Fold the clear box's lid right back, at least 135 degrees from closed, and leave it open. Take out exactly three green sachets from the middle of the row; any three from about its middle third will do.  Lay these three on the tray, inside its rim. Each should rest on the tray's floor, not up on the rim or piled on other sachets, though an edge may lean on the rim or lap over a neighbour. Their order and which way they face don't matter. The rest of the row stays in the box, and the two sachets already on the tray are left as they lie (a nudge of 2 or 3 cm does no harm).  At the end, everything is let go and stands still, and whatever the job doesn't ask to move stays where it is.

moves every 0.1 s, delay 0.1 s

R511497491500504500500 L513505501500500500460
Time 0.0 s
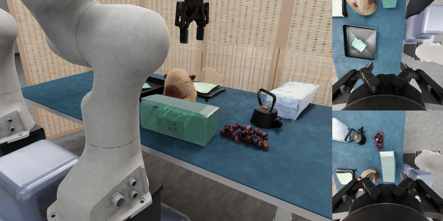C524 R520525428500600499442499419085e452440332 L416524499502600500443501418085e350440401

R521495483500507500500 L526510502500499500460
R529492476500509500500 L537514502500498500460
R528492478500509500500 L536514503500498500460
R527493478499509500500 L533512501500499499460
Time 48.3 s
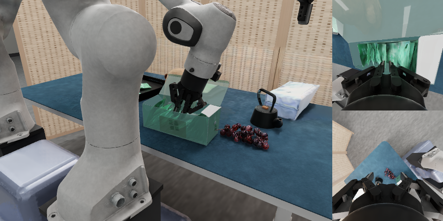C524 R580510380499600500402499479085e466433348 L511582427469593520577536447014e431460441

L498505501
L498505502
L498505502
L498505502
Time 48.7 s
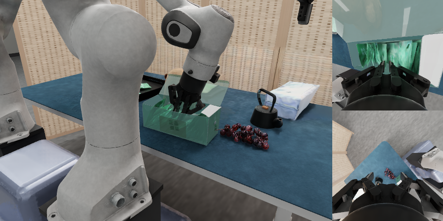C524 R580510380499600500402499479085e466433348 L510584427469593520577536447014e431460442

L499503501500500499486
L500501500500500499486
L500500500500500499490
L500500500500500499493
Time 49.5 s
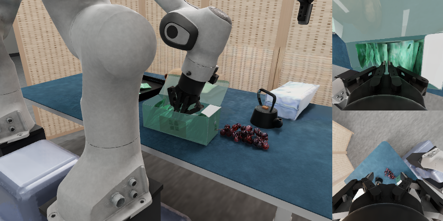C524 R580510380499600500402499479085e466433348 L510585428471594520577535447007e431460442

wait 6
L501499499
L502497499
L505493497
L508489496
L510483493
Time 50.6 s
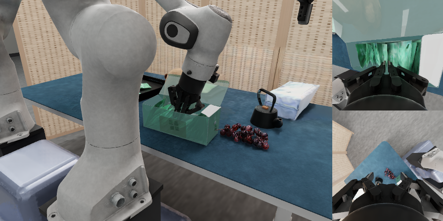C524 R580510380499600500402499479085e466433348 L511583427472594520577535447007e431460441

L512480491
L514476490
L515473491
L512470493
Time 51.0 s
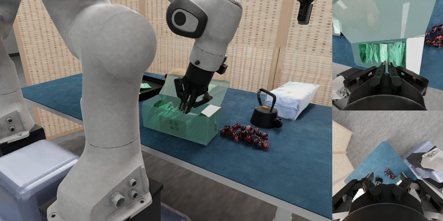C524 R580510380499600500402499479085e466433348 L516575424472594520578535447007e431460439

L508469494
L499469499
L493468502499501500493
L484473508
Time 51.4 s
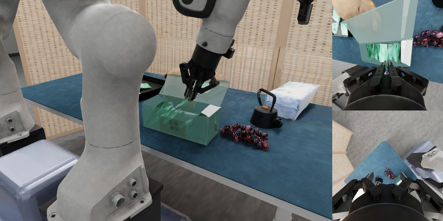C524 R580510380499600500402499479085e466433348 L518563422472594520577535447007e429457438

L479477511
L475483513499501500493
L476483512
L484490507
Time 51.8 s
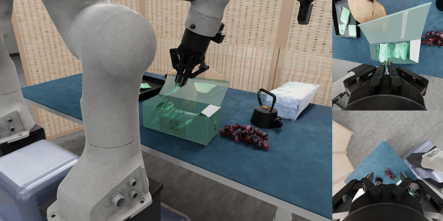C524 R580510380499600500402499479085e466433348 L510554427472594520577534446007e420449438

L495496501
L502502497
L502501498
L501498499
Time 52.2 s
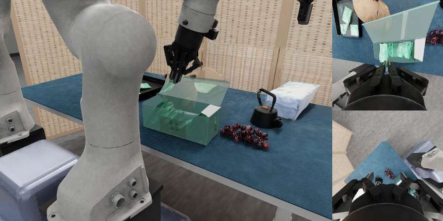C524 R580510380499600500402499479085e466433348 L507553428472594519577534446007e416446438

L501498499
hold
hold
hold
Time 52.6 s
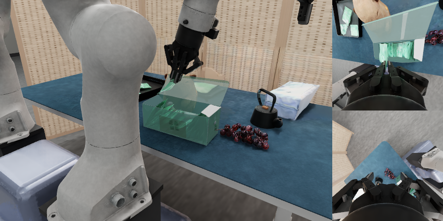C524 R580510380499600500402499479085e466433348 L508552428473594520577534446007e416446438

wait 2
L490500509500501501493
L479501519
L472501525501501501493
L473502525
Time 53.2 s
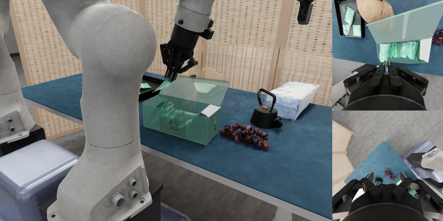C524 R580510380499600500402499479085e466433348 L503552433471594520576535445007e413444438

L476503523
L477503525500501500493
L478502528501502501493
L480502527
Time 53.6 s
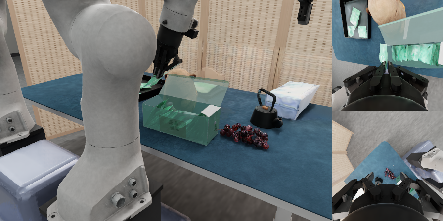C524 R580510380499600500402499479085e466433348 L493553444470593521575537444007e405440437

L482504528
L483504531501502500493
L485504532
L487504531502502501493
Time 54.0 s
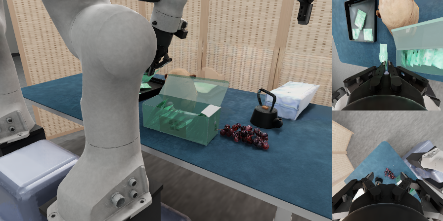C524 R580510380499600500402499479085e466433348 L486554456469592523573538444007e400438438

L489504533
L490505534
L493504534501501500493
L494505534502502501493
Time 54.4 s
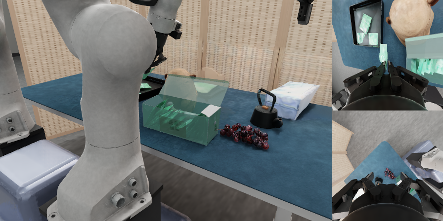C524 R580510380499600500402499479085e466433348 L481556469468592524572540443007e398437440

L498505533
L500506533501501501493
L501506535501501501493
L501505535501502501493
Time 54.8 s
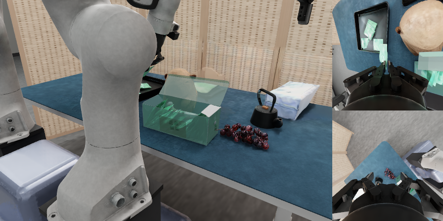C524 R580510380499600500402499479085e466433348 L480557483467591526571542443007e400438443

L501506534
L501506535501501501493
L503506534
L505507533501502501493
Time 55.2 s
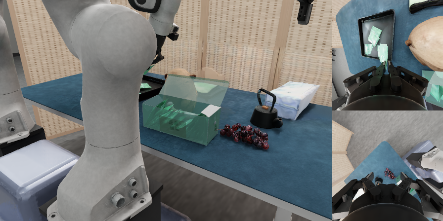C524 R580510380499600500402499479085e466433348 L480559497466590527569543442007e403441449

L506508533
L507509534502501501493
L511511532
L514512530501502501493
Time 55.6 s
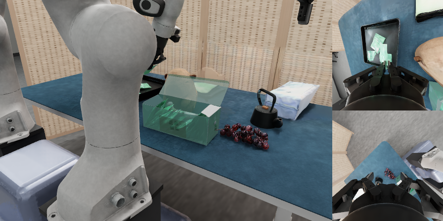C524 R580510380499600500402499479085e466433348 L482563511466589529568545442007e408445455

L516512528501502501493
L517513529501501502493
L518516526501501502493
L517517524
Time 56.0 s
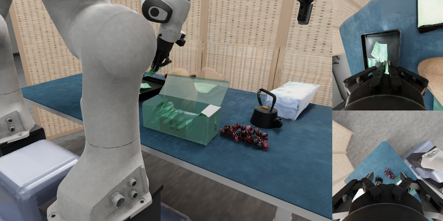C524 R580510380499600500402499479085e466433348 L488568522465588531566547441007e415452461

L510511514
L506512508501501500493
L504515504
L505520506
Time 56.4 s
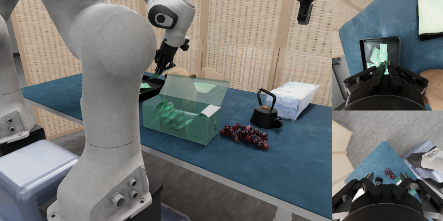C524 R580510380499600500402499479085e466433348 L492574527464588531565548441007e420458465

L503515506
L502509504
L501507500
L501510500
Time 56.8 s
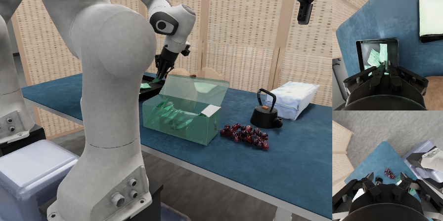C524 R580510380499600500402499479085e466433348 L493579529464588532565548441007e422461466

L501509501
L501508501
L501508500
L501506500
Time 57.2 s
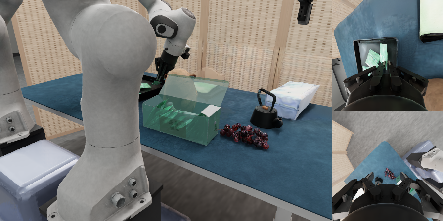C524 R580510380499600500402499479085e466433348 L493583529464588531565548441007e423463467

L501504501501500500514
L501502501500500500510
L500502501500500500509
L500501500
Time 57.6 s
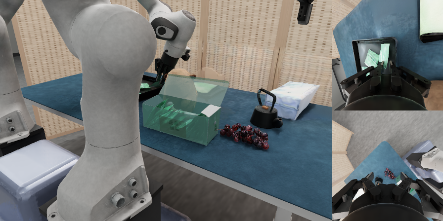C524 R580510380499600500402499479085e466433348 L493584529464588532565548441017e424464467

hold
hold
hold
L505496496
L510491491
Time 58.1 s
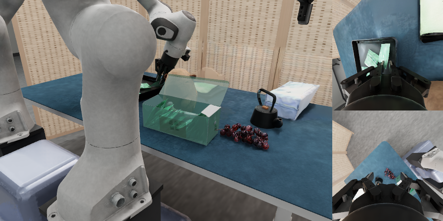C524 R580510380499600500402499479085e466433348 L493584529464588532565548441017e424463467

L508479489500500500540
L503471490500500500540
L489466491498500498539
L478466489496500496530
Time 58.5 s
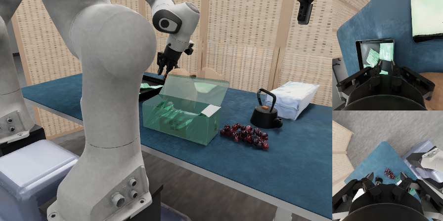C524 R580510380499600500402499479085e466433348 L496575525465588532565547441035e421459464

L470468487496500496520
L470468487496500496511
L472471485496500496500
L471472486496501495500
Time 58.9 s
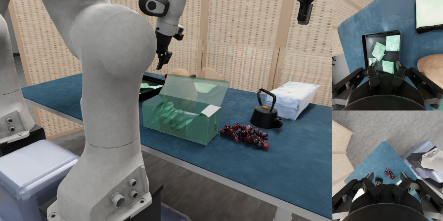C524 R580510380499600500402499479085e466433348 L485561520469591527568541439060e409447458

L469471486497501496500
L469471485497500496500
L483484490498500498500
L494497497
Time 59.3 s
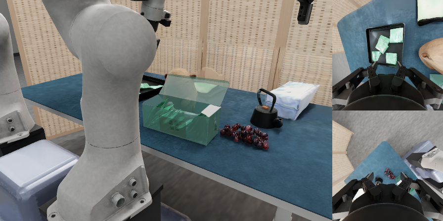C524 R580510380499600500402499479085e466433348 L474549515474594523569535437060e396438449

L502506501
L502503501
L500498501
hold
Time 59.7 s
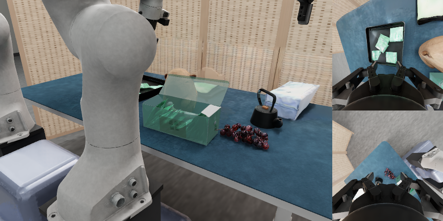C524 R580510380499600500402499479085e466433348 L473549515475594523569534436060e395438448

hold
hold
hold
hold
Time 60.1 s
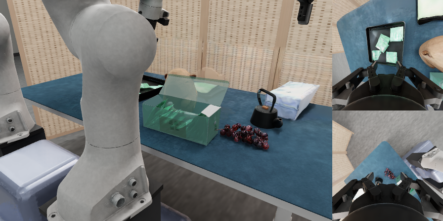C524 R580510380499600500402499479085e466433348 L473549515474594523569534436060e395437448

hold
hold
hold
hold
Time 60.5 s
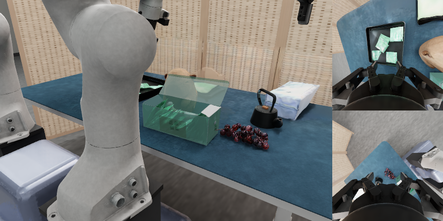C524 R580510380499600500402499479085e466433348 L473549515474594523569534436060e395438448

hold
hold
hold
hold
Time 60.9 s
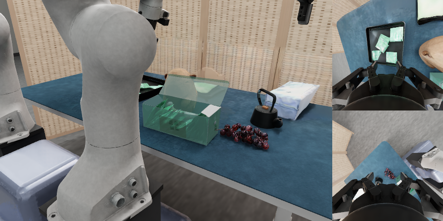C524 R580510380499600500402499479085e466433348 L473549515475594523569534436060e395438448

hold
hold
hold
hold
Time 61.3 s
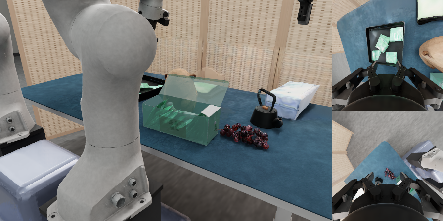C524 R580510380499600500402499479085e466433348 L473549515475594523569534436060e395438448

done
